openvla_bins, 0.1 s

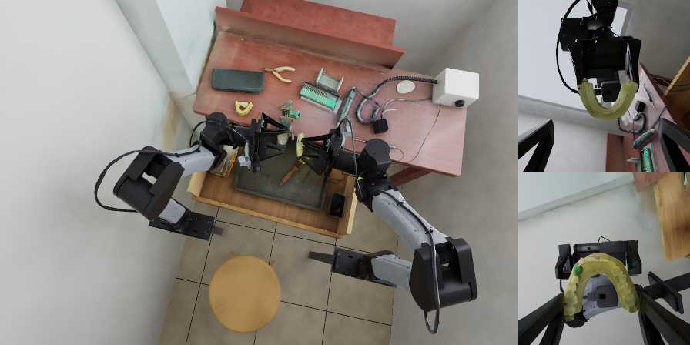R 129 -67 776, -93 -32 20, 0 53 85, 65. L 64 -89 785, 99 11 -6, 0 49 87, 98. Camera 962, 0 -25 -97

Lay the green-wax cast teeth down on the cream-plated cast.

128 128 128 128 128 128 152 133 127 129 128 128 128 255
